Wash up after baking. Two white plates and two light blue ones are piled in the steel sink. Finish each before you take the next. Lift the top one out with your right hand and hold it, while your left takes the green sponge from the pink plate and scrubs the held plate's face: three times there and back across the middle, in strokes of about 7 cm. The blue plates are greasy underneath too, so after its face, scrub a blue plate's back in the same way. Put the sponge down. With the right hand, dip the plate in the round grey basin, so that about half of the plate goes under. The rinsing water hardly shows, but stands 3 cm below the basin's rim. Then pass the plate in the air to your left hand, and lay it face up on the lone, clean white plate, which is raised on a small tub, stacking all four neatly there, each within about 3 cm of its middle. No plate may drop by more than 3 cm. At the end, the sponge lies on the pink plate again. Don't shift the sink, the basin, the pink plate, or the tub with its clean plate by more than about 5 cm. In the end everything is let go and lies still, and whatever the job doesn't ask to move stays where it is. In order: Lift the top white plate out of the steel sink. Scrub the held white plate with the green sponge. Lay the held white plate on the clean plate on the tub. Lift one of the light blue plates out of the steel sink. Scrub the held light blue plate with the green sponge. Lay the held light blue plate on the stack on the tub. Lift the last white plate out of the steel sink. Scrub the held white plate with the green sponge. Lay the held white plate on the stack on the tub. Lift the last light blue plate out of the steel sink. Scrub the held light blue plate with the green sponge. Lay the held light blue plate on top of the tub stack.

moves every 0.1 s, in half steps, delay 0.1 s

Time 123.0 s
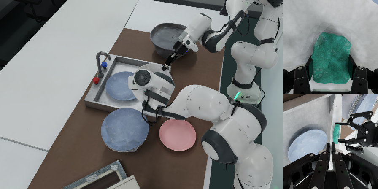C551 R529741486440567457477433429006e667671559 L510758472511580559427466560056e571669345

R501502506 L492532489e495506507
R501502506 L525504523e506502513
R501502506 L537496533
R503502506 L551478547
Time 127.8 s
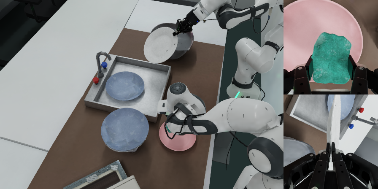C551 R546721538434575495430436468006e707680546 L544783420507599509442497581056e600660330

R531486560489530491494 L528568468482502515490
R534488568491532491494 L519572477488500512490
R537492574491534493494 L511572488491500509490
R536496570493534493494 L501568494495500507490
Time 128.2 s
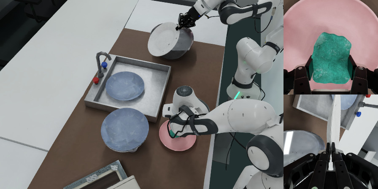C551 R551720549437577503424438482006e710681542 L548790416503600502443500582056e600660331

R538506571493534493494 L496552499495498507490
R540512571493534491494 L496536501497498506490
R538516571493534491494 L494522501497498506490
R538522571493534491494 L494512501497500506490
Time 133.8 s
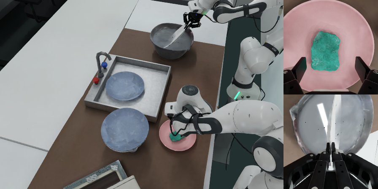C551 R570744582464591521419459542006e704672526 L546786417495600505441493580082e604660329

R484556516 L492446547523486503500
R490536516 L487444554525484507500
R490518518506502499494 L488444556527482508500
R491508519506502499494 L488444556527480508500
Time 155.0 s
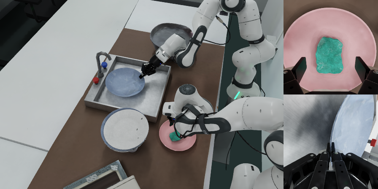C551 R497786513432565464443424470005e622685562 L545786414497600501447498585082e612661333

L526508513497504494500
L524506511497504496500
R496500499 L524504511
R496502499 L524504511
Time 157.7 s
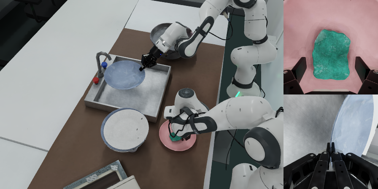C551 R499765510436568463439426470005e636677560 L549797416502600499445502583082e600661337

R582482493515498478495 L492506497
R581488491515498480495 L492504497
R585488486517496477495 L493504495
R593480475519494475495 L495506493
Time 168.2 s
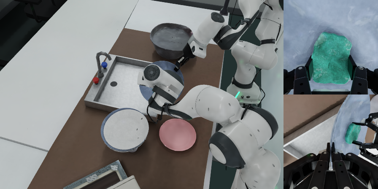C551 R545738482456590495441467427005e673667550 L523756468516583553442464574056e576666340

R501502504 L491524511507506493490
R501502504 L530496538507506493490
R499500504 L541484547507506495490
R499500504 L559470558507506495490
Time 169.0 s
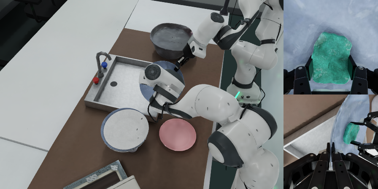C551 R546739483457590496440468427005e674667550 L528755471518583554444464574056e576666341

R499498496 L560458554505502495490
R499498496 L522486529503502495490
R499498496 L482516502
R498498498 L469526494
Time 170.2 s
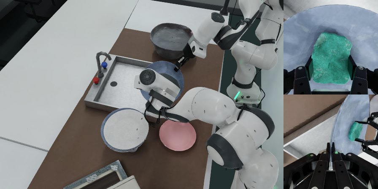C551 R545738482456590495441467427005e674667550 L520759465517583553442465573056e574666340

L543484547507506495490
L558468556507506495490
L565454562507504493490
R496496499 L558456556507502493490
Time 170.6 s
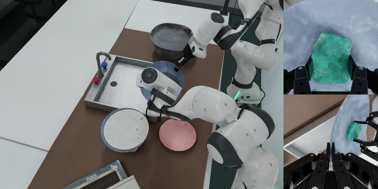C551 R546739483457590496440468427005e674667550 L524758469518583553444464575056e575666341

R495496497 L565452560505502493490
R497498496 L571450561505502493490
R497498496 L562460554503502494490
R497498496 L526488527503502494490
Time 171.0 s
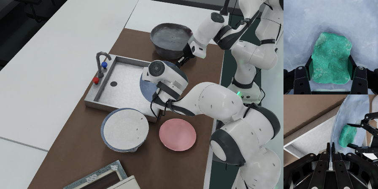C551 R546738483457590496440468427005e674667550 L531751475518582554443463574056e578666341

R497498496 L486516500503504495490
L473526492501504494490
L455542478501504494490
L443554470503506494490
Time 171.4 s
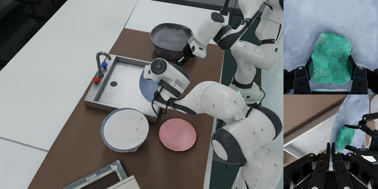C551 R545738483456590495440467427005e674667550 L531750475517582555442463573056e579665341

R502504502 L452552476503506494490
R502504502 L448556477505508493490
R502504502 L449556479505508493490
R502504502 L458548486507508493490
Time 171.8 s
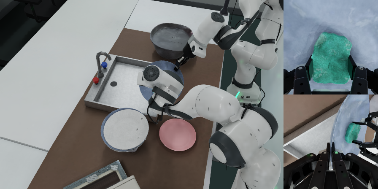C551 R545738483456590495441467427005e674667550 L523756468516583554442464573056e576666340

R502504502 L469512482505506493490
R502504502 L483476478503506495490
R502504502 L488450473502504498490
R502504502 L491426463504506499490
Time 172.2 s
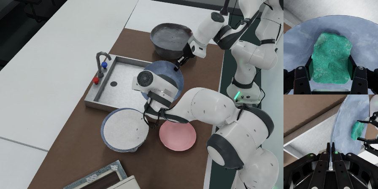C551 R545738483456590495441467427005e674667550 L517758464517583553442465573056e575666340

R502504502 L492410457506506501490
R502504502 L496410454508508501490
R506490527490502497495 L497414446516510500490
R507476552479504497495 L498424440524514499490
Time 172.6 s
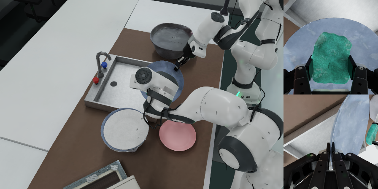C551 R545738483456590495440467427005e674668551 L515747457516583554442464573056e582663336

R511464567471506496495 L497436436526514498490
R517450580463504497495 L497444434530516500490
R524444586459504498495 L499444436534516499490
R525446581460502500495 L502448443534516499490
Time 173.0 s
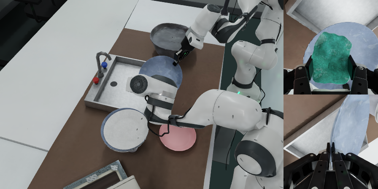C551 R544734492458590486436460434005e677672557 L513737448519576562445456571056e590661332

R525446581460502500495 L507456467534514495490
R525446579460504500495 L515464492535512493490
R522448572462504499495 L518472512535512491490
R520446574460504500495 L524484541535510489490
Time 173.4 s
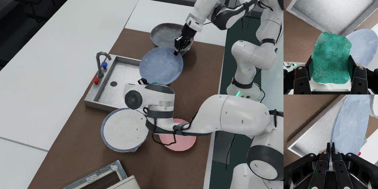C551 R546727504458586471433449446005e685681566 L513731442524566571447447566056e594660330

R521444576460504500495 L527492563535510487490
R518446574462502501495 L527498575532508485490
R519444576460502502495 L529508593530508484490
R519442576460504502495 L525516606530508482490
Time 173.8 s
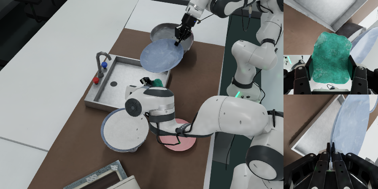C551 R547721516458580458430442459005e689690572 L517730447529555579445443560056e593660330

R520444572460504502495 L519520608528506482490
R517456550458526486495 L514520615528504484490
R514470526453548468495 L509518622526502484490
R511482509456562458495 L505514621526502484490
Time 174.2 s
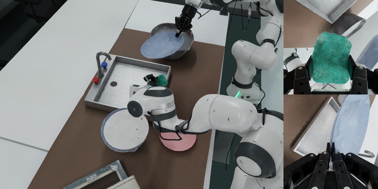C551 R549715526458572445425438477005e693696575 L523733458534545582440443556056e587661333

R506490501456570448495 L505514622526502484490
R502496500457576441495 L505514624526502484490
R498502502459576441495 L503514621524500485490
R495504505459578439495 L503516623524500485490
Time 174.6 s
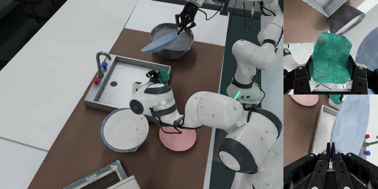C551 R551712525458569441410460517005e695693571 L528737471538537585436444553056e579664337

R493506507459582439495 L503516625524498483490
R491504509461580441495e510430412 L503514621524498483490
R489504510459580441495 L503516623524498483490
R489504510457582439495 L503518625524498483490
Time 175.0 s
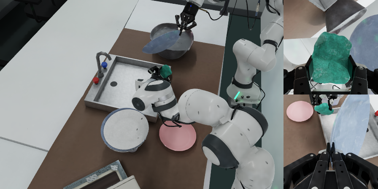C551 R551712525459570441416497555005e697685562 L532740483540529587432446550056e570669342

R489506510460580443495 L501516621524496485490
R489504512459580441495 L499518625524496483490
R491504509459580441495 L499518623524496483490
R493506509460574443495 L496516618524494483490e437582571
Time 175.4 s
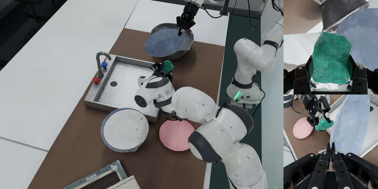C551 R551712525458570442447533578005e697678553 L536744496542522588429448547056e562675349

R493506511472556457495 L489512594522494487490e450570560
R493506511475548465495 L486512585519494489490
R493502511477544469495 L482512575517494492490
R495500509478540471495 L481510569515492492490
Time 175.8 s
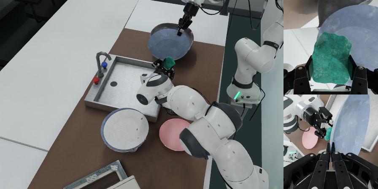C551 R550713525457570443479554582005e697674547 L539746507544514589425451545056e557682355

R497500508482536474495 L481510565515492492490
R495500509485530478495 L482512559513492494490
R495500509487528482495 L481510555513494494490
R493500509488524484495 L479510551513494494490
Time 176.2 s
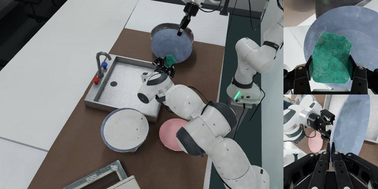C551 R550713525457570443499563578005e697673544 L540747512544511589424452543056e555686358

R493500509488524484495 L479510549513492494490
R493502509490522483495 L479510549513492494490
R493500511490520485495 L478510547511492494490
R493500511495516491495 L478508541512492496490
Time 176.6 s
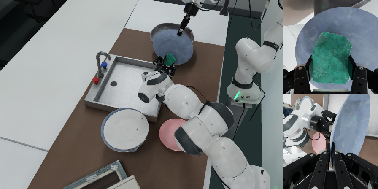C551 R550713525457570443510566574005e697672542 L541747515544508589423452542056e554688360

R493498511497512494495 L477508536510492497490
R493498509497510496495 L476506532510492499490
R493498509497508496495 L476506530510492499490
R493500509497508496495 L476506528510494499490
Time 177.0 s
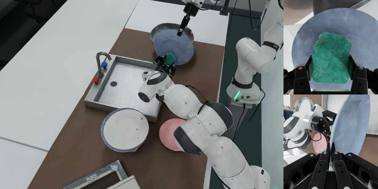C551 R550713525457570443514567573005e696671541 L541747516544508590423453542056e554689361

R493500509500506498495 L476506528510494497490
R495500507 L479508525508494497490
R496500503 L485508520506496497490
L490506514
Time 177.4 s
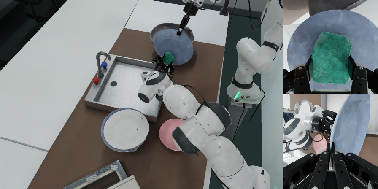C551 R550713526456571444517567572005e696670539 L539748518542505591421452539056e553691363

L495500505
L498494500
L503492495
L505494495
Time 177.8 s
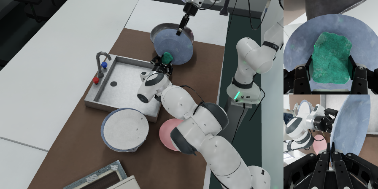C551 R550713526457571444517567572005e696670539 L537749520541503591421452537056e551694364

L505496493
L503498494
L503498494
L503498494
L503498494
L503498492
L511496505492500503490
L519494518486500504490
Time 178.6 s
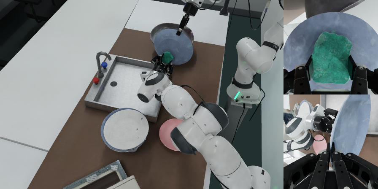C551 R550713526456571444517567572005e696670539 L538748520541503591421452537056e552694364

L524498527492502501490
L527500535499506496490
L522484527501506496490
L513468518501504496490
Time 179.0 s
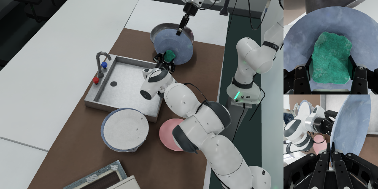C551 R550713526456571444517567572005e696670539 L541747523541505591421451538056e554693365

L510442513
L513420508
L513428504
L516420502
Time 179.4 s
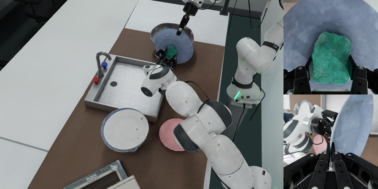C551 R550713526456571444517567572004e696670539 L542739524541503591421452538056e555691365

L520416499
R500504498 L520434497
R499504496 L512486498496504499490
R499504496 L504540501496504499490
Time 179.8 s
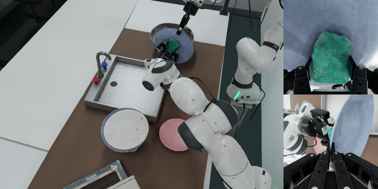C551 R550712527456570444517568572004e696670539 L543728524541502591421451537056e558687363

R499504496 L502560502495506497490
L494586503496504499490
L489602508
L489592508
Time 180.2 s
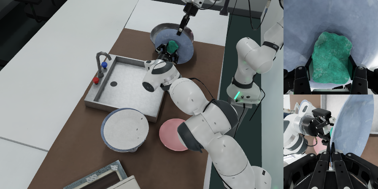C551 R550713526457570444517568572004e696670539 L543733524541504591420453537056e557688363

L487596510
R498498502 L486598512
R499498504 L488578514502506500490
R501498504 L496524513504506499490
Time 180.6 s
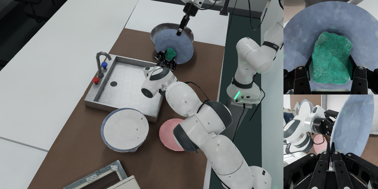C551 R550713526456570444516568572004e696670539 L542746524540506591420454538056e554692365

R501498504 L506468511506506501490
R501500504 L508450511505506503490
R501500504 L515428508504506501490
R502502502 L523414503502506500490
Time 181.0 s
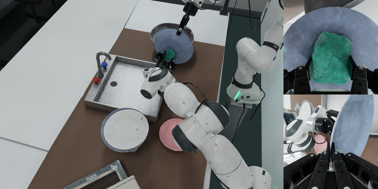C551 R549713526456570444516568572004e696670539 L541745524540504591420453537056e553694366

R502504502 L523426503
R504504501 L526420500
R504504499 L528416498498506498490
R504504499 L528432496496506499490
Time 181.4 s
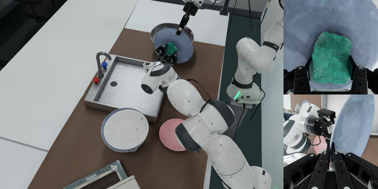C551 R549712526456570444516568572004e696670539 L542734525541502591420452537056e556690364

R504504497 L518484498496504499490
R504504497 L510538501496504501490
R504504497 L506560501496506499490
L499584504496506499490
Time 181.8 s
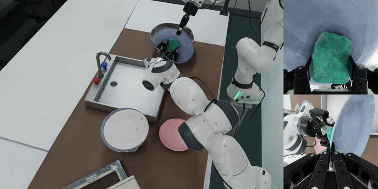C551 R550713526456570444516568572004e696670539 L543729524541502591420452537056e558687363

L491602507
L491592507
L489598510
L486596512502506502490
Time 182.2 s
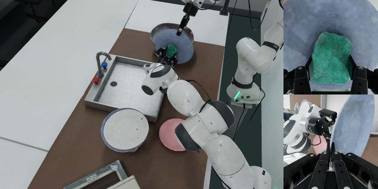C551 R550713526456570444516567572004e696670539 L542740524541504591420454538056e555691365

L488576512503506504490
L496522513504506501490
L506468511504506501490
L510450511505506503490
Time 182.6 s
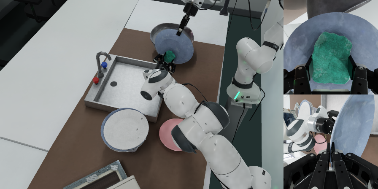C551 R550713526456570444516567572004e696670539 L541749524541505591420454538056e553694366

L515430508502506502490
L520420501
L520432499
L522426497
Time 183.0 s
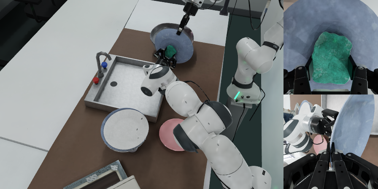C551 R550713526456570444516567572004e696670539 L542739525541502591420452537056e555692365

R502504498 L525424494
R500504498 L523440495496504501490
R499504496 L516494496494504501490
R499504496 L508546499494504501490
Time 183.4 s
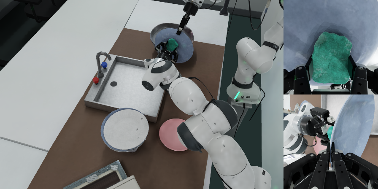C551 R550713527456570444517567572004e696670539 L543727525541501591420452536056e557688363

R499504496 L506564499494506499490
L496586503496504499490
L491602507
L489590508
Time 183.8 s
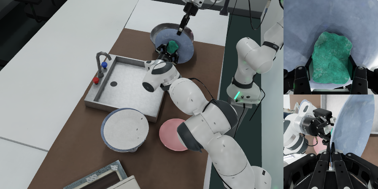C551 R550713526457571444516567572004e696670539 L544733524541503591420453538056e557688364

L485594510
L482594513
L484574512504504501490
L476544487500504502490
